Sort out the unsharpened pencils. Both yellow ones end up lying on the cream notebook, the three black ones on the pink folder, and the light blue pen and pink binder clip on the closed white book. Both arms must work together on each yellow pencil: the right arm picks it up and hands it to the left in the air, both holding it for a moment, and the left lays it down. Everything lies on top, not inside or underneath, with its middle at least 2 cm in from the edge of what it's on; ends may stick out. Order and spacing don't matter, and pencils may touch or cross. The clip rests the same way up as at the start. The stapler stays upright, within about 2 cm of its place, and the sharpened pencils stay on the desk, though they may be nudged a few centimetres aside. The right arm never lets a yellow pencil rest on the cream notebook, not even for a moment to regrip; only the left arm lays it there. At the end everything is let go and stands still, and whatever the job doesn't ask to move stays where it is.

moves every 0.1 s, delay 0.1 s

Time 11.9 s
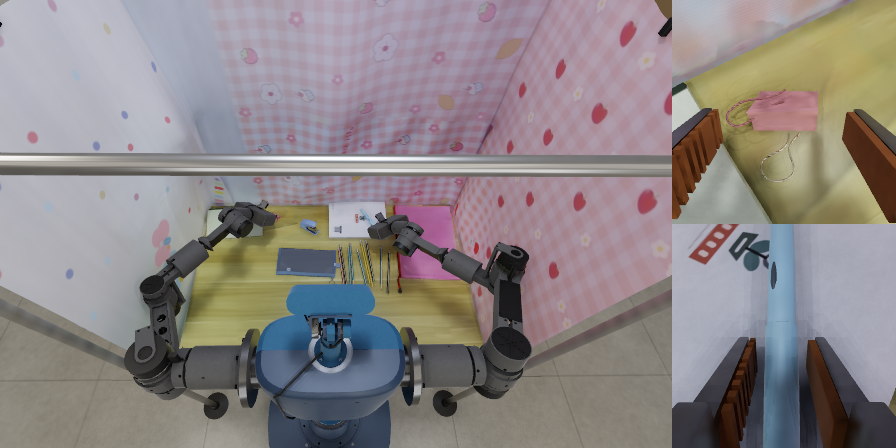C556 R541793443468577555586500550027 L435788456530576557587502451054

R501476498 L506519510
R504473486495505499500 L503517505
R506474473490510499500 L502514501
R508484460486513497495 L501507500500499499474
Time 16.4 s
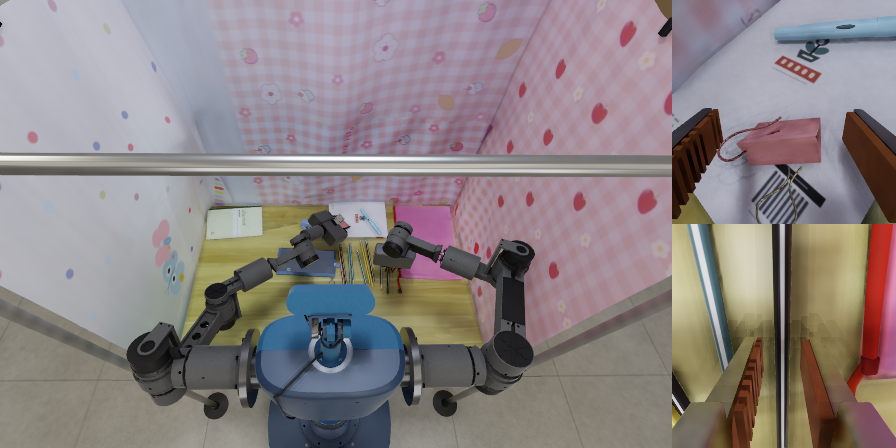C556 R552797394500600503599500487016 L508783442553560560568513428052

R500505501500500500484 L467480486475486493493
R500501500500500500484 L466484483473485492494
R500500500500500500494 L466486483472485492493
R500500500500500500494 L467485482472485492495
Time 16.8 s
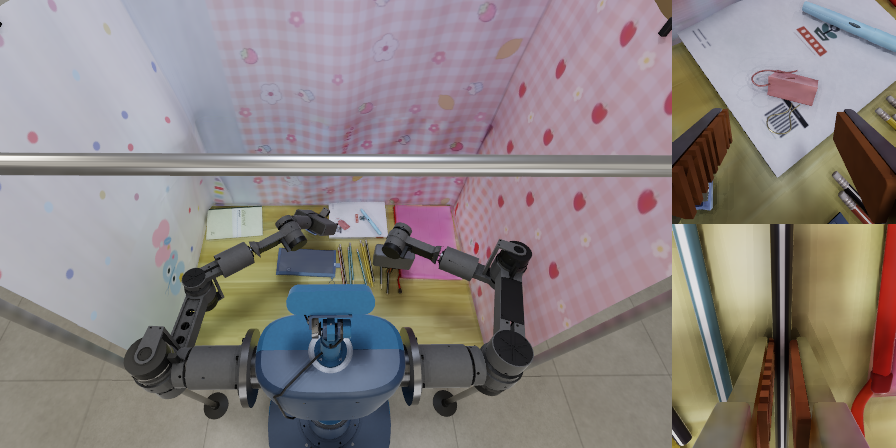C556 R552798394500600503599500487006 L495776434549575544581478446043

R500501500500500500494 L467484482472485492493
L467485483473485492494
L468486484474485492494
L471487484475486492495
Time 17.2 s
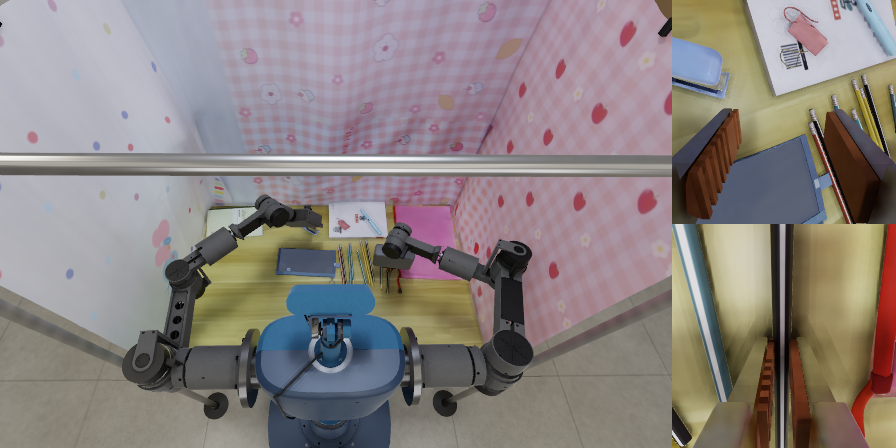C556 R552798394500600503599500487006 L481770426552582523585452480035

L479490488481490494500
L485492492487493496500
L493496496494497498500
L498499499
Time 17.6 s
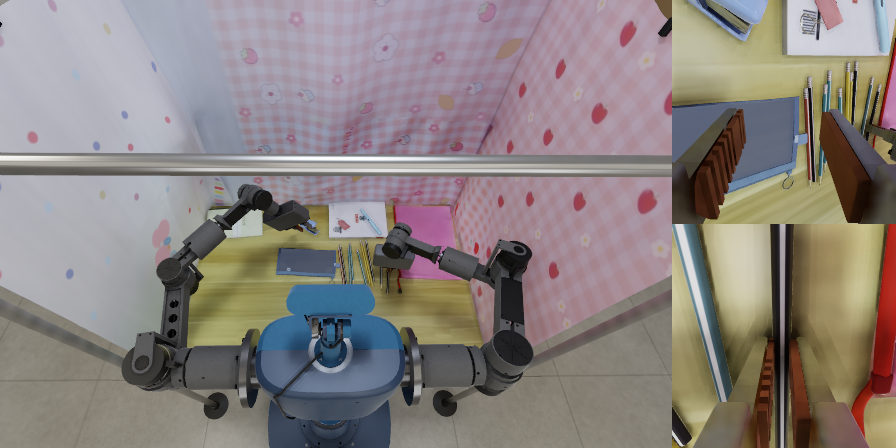C556 R552798394500600503599500487006 L474766422555582512583444501033

hold
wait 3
R500489500
R500478500
R512472509
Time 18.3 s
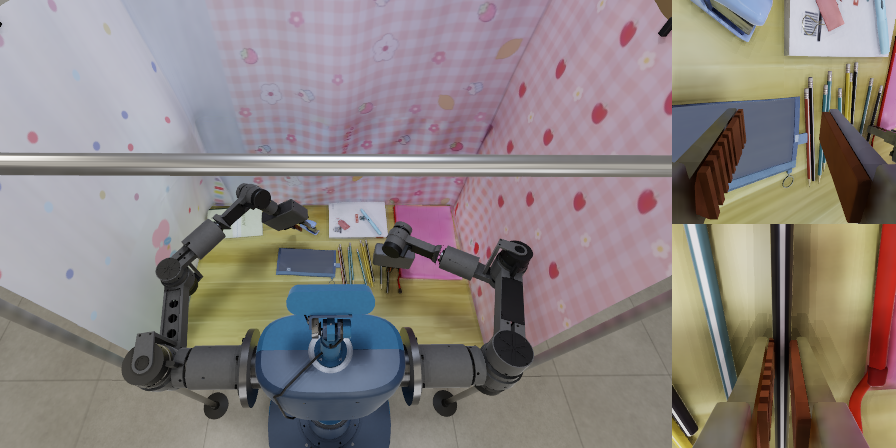C556 R552794394500600503599501487006 L474766422556582512583444501033

R523471519
R536481529501502500494
R544492534500503500494
R541501531500503500494
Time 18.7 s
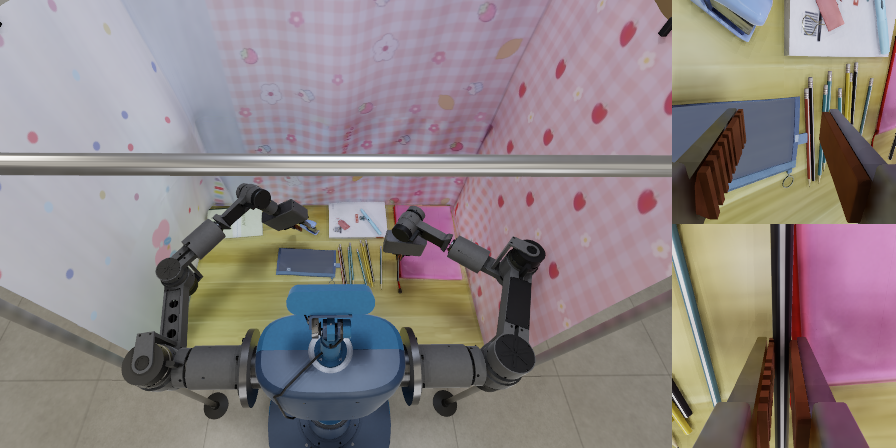C556 R566786405500600503599500486006 L474766422556582512583444501033

R534506526500503500494
R519516515
R506525505
R501522500
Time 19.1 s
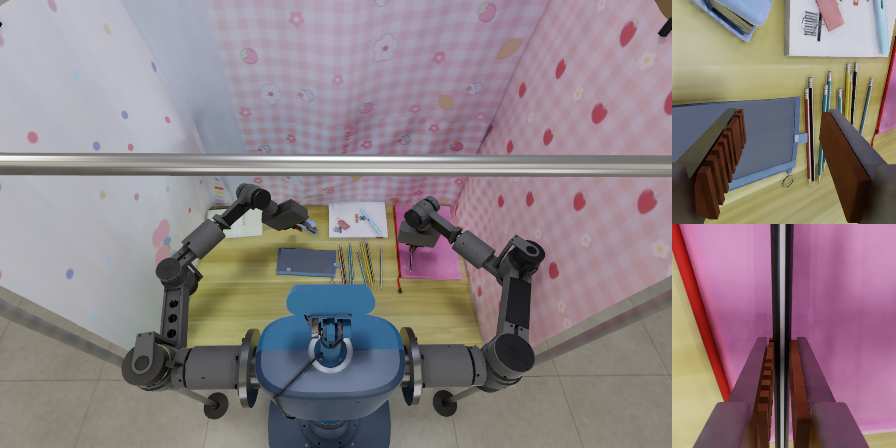C556 R575792412500600503599500483006 L474766422556582512583444501033

R500516500
R500508500
R500502499
hold
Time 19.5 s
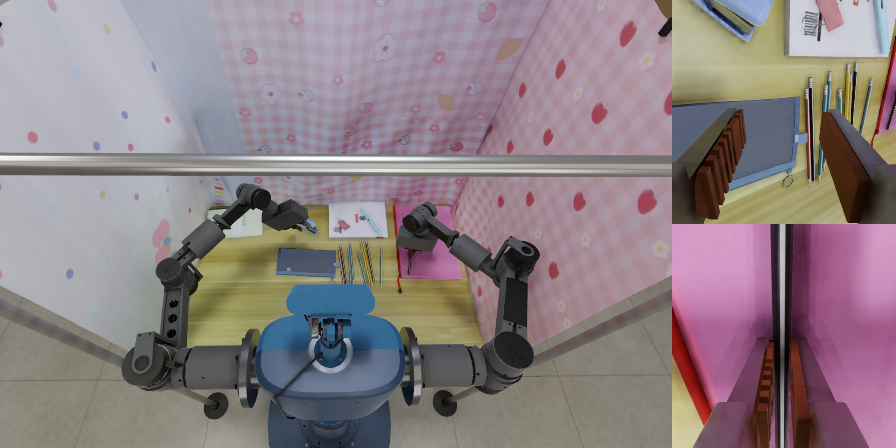C556 R575796412500600503599500483006 L474766422556582512583444501033

hold
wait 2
R500500500500500500514
R500500500500500500513
hold
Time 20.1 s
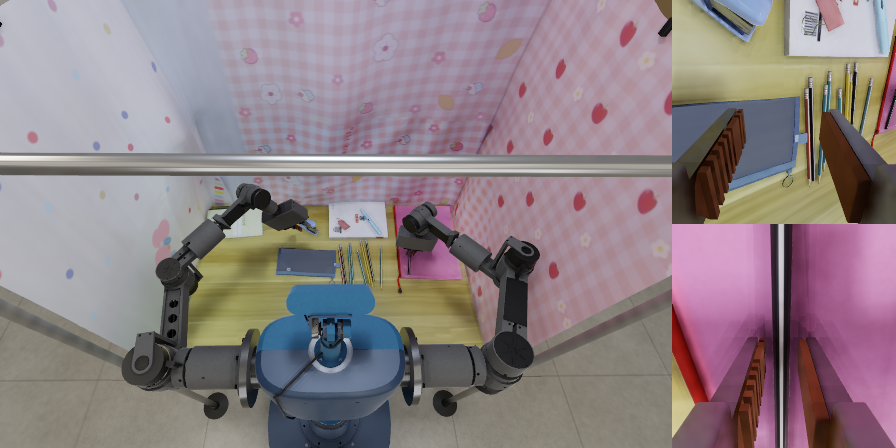C556 R575796412500600503599500483019 L474766422556582512583444501033

hold
hold
hold
R500488500
R499475499
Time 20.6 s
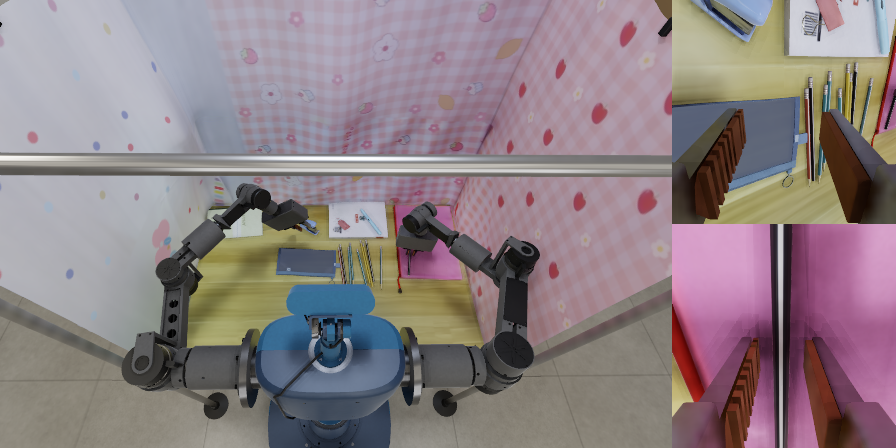C556 R575795412500600503599500484019 L474766422556582512583444501033

R489472489500497500500
R480473480500495500500
R471483471500493500500
R465492465500492500500
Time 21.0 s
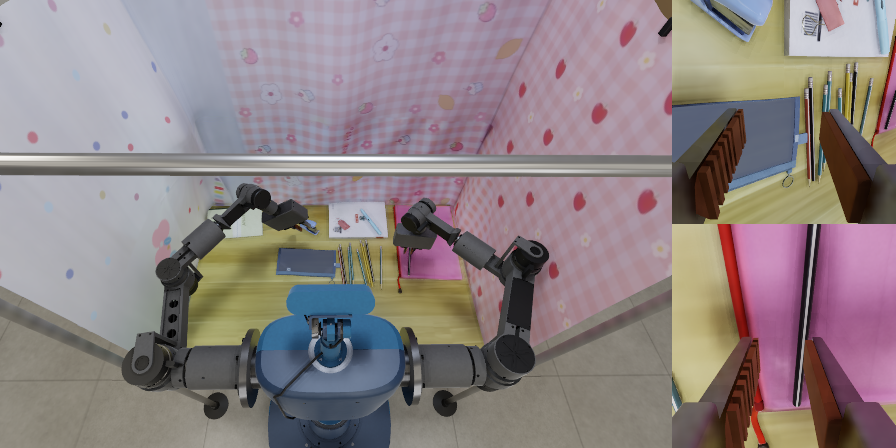C556 R567784405500600503599500490019 L474766422556582512583444501033

R461495460500491500500
R459495459500490500500
R458495458500490500494
R458495457500490500494
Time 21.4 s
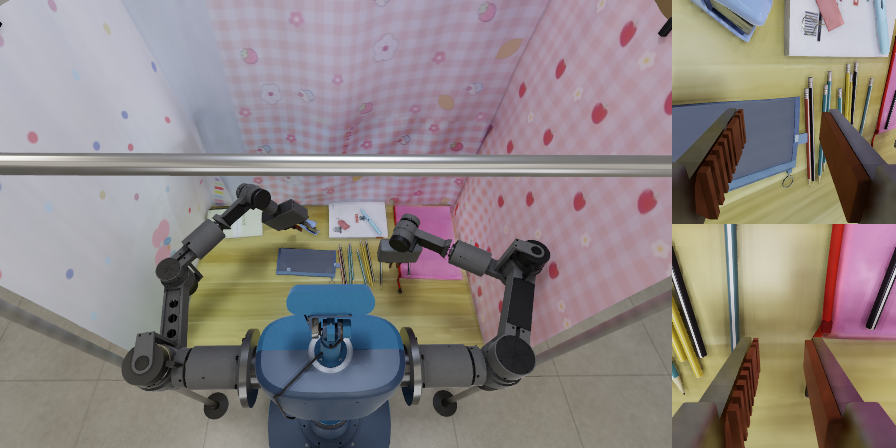C556 R550782387499600503600501503015 L474766422556582512583444501033

R461501463500491500500
R463507468500491500500
R478514485500495500500
R493520501
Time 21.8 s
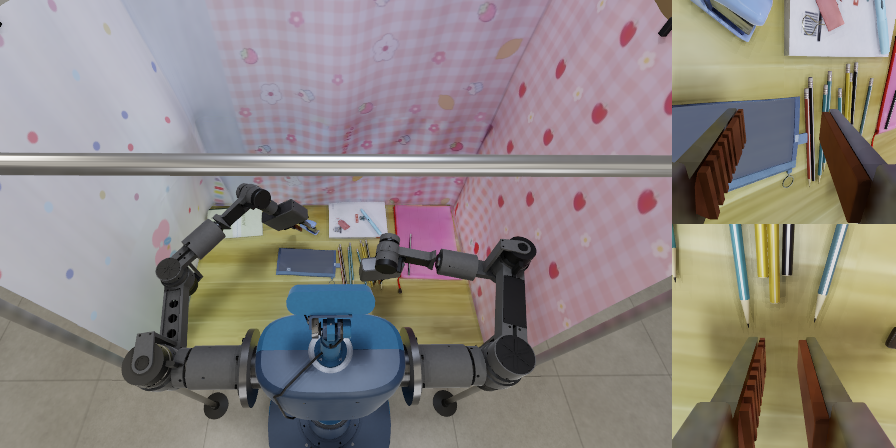C556 R536785374499600503599501515013 L474766422556582512583444501033

R499513504
R499503500
hold
hold
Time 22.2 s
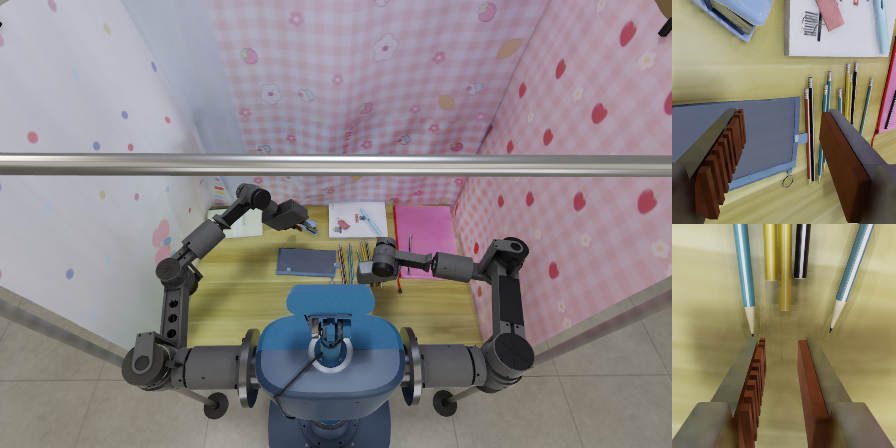C556 R536788375499600503599501514013 L474766422556582512583444501033

hold
R500510504
R500520508
R500521506
R500518504
R499514503
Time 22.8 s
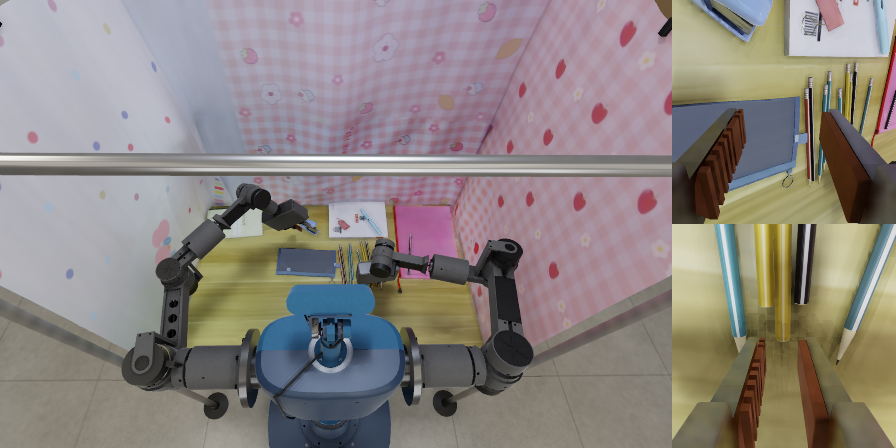C556 R536796378499600503599501514013 L474766422556582512583444501033

R499511502
R500506501500499500486
R500501500500499500486
R500500500500500500494
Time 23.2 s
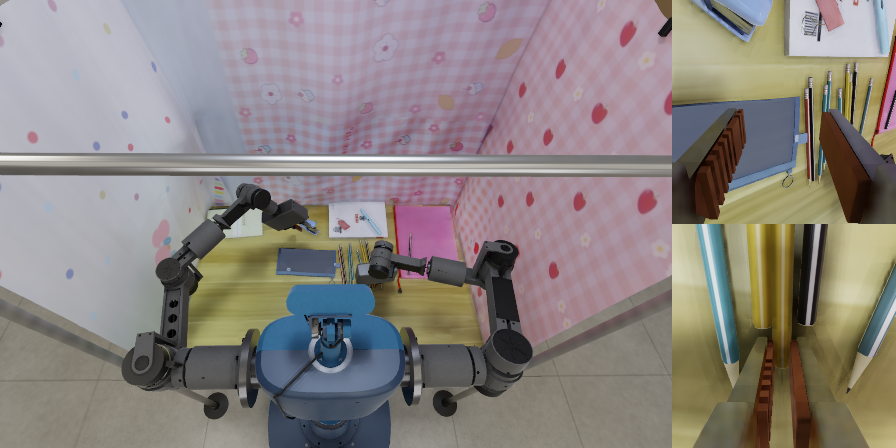C556 R535798379499600503599500515006 L474766422556582512583444501033

R500500500500500500494
R500500500500500500494
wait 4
R500488500 L510499500502498496500
R500477500 L520499500504496493500
R494467508500501505494 L531498500507493488500
R488461516500502511494 L540497500509491484500
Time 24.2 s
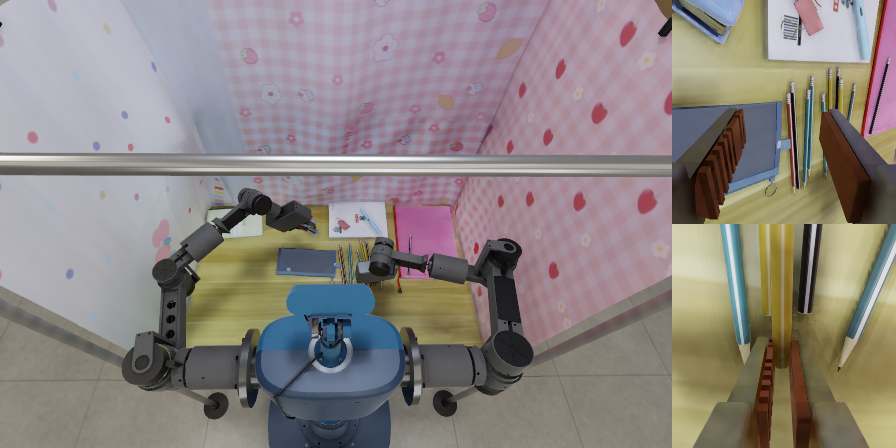C556 R534790379496600502599504514006 L483765422563575520576435502033

R477467530499503522494 L540498499509492484500
R468475541498504530494 L539498499509492484500
R467479545498506532494 L530498499507494488500
R466481545497506533494 L520499499505497493500
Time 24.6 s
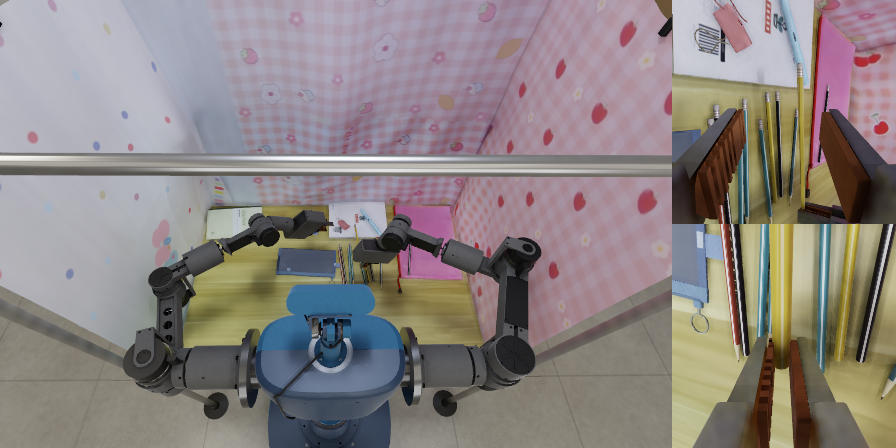C556 R521778395458591501590542510006 L499765422575556536560420501033

R468483542497506531494 L509500499503499497500
R469484540497506529494 L503500499
R476488529498504522494
R484492518498503514494
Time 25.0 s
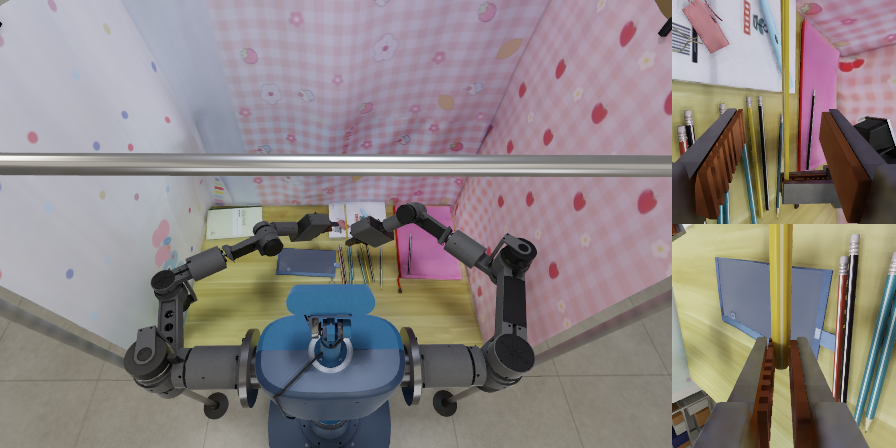C556 R510771412425566503566575502006 L501764422576553539557418499033

R492496508499501507494
R498499501
hold
hold
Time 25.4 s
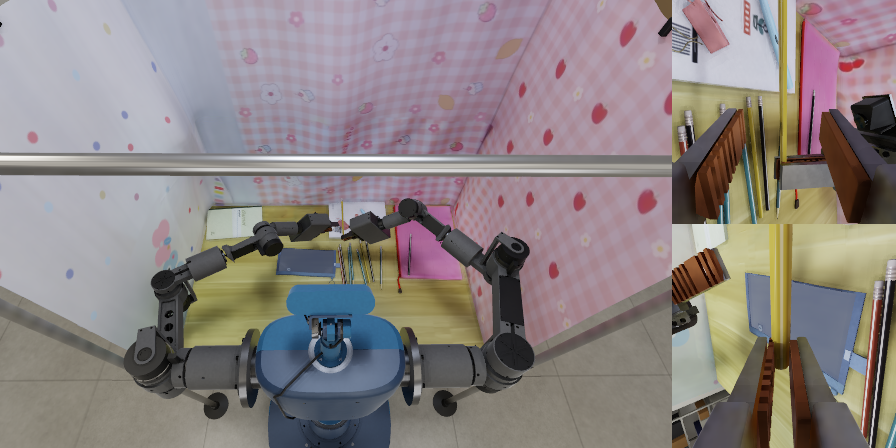C556 R508770414421562503562579500006 L501764422576553539557418499033

hold
L506505503500500500494
L513509507500500500494
L516510507500500500494
L517511506500500500495
L515510505500500500495
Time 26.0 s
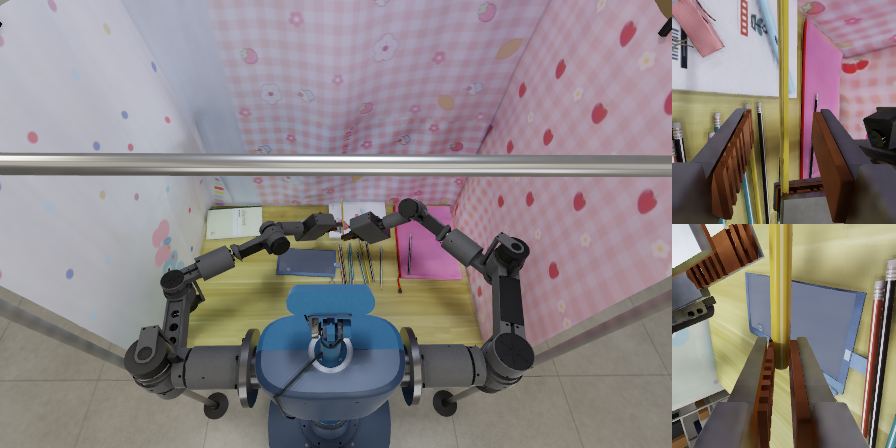C556 R508770414421562503562579500006 L507768426575553539558419499025

L513508504
L507504502499500500478
L502501500499500500478
L500500500500500500495
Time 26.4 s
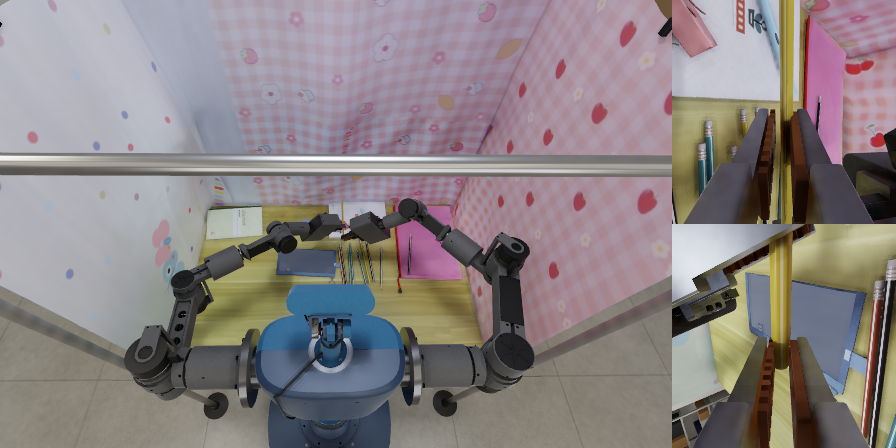C556 R508770414421562503562579500006 L510770427575553539558419499006

L500500500500500500495
L500500500500500500495
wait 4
R500500500500500500514
R500500500500500500513
hold
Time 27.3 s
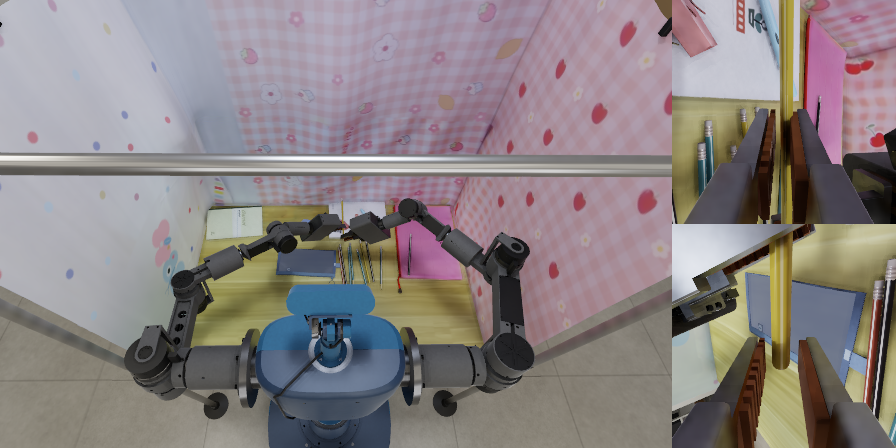C556 R508770414421562503562579501019 L510771427575553539558419500006

hold
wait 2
R510493500
R520485499
R528491500504500488500 L487502502499498503495
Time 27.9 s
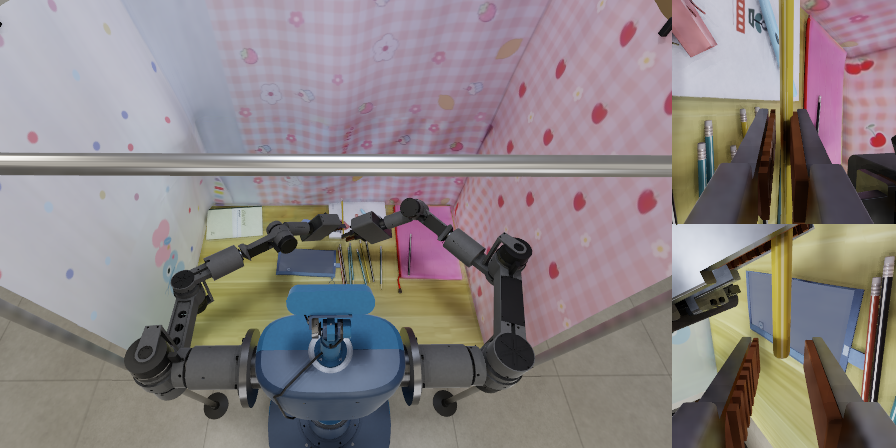C556 R511767413421561503562579501019 L510771427575553539558419500006

R532500501509500476500 L475503503498495506495
R525509502512499471500 L458505507497493510495
R518516502512499470500 L446507508496492514495
R513519501512499469495 L440508509495490515495
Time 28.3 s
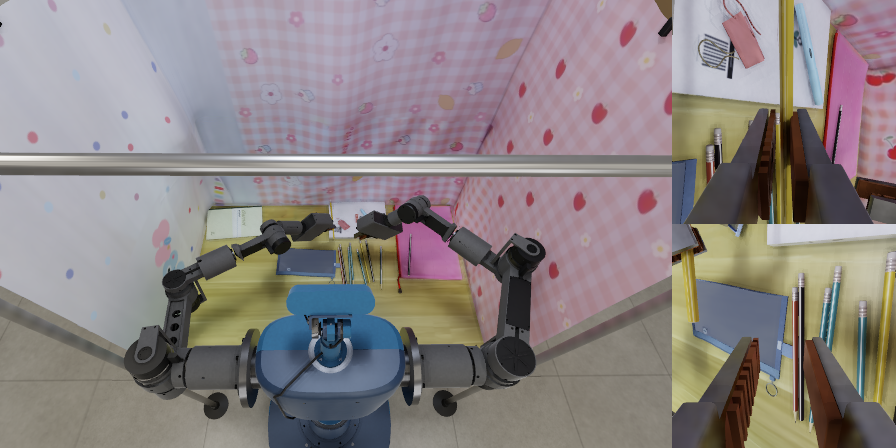C556 R522771414451586514587548509019 L493773429563565542568427511006

R513519502512499469495 L439508509495489515495
R510524503511499471500 L439508509495490515495
R509530504510499474500 L439507509495490515495
R503527505505499486500 L440507508495489514495
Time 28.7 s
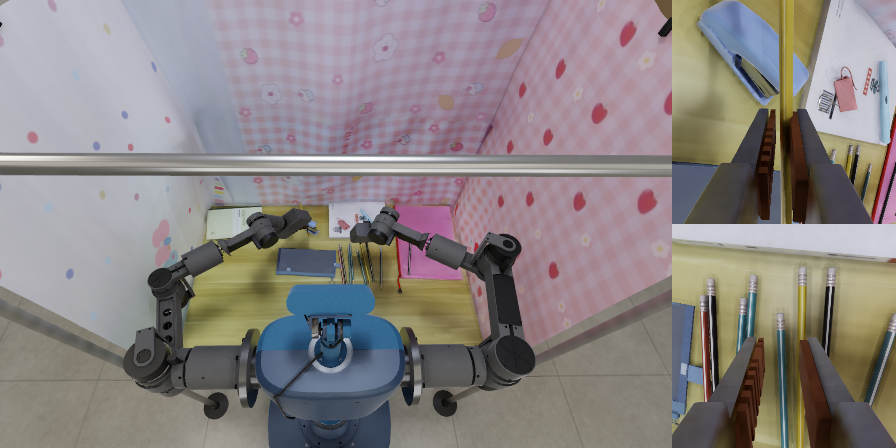C556 R528781415491595529599505515015 L467777432540580544579446528006

R498523506501499495500 L439508508495489515495
R500512504 L439508508495490515495
R499503500 L439507508495490515495
L439507508494490515495
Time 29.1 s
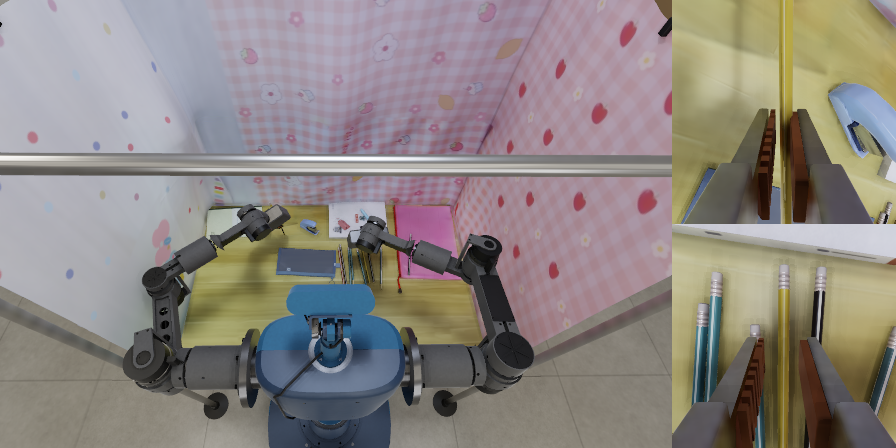C556 R528788416495595530599500515015 L441780435514590541583467544006

L440507508494489515495
L441507507495489515495
L441507507495490515495
L449511506495491512495
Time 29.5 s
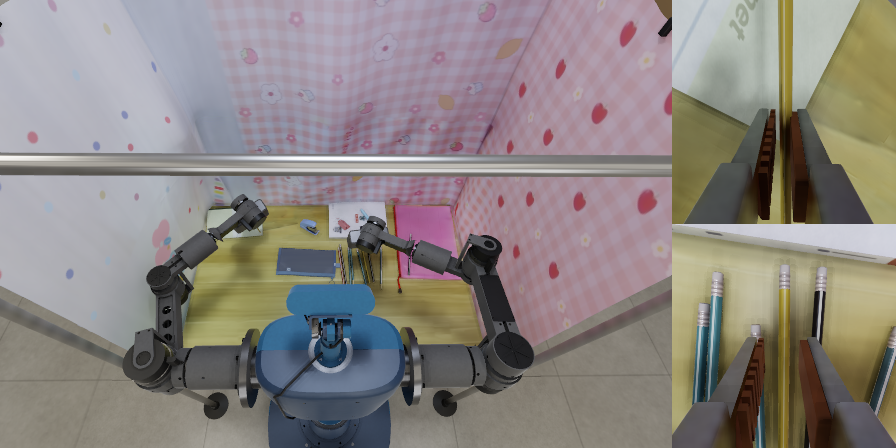C556 R528787416495595530599500515014 L415782438487593534580489559006

L458515505496493510495
L477521502498496506495
L493527500
L499523500
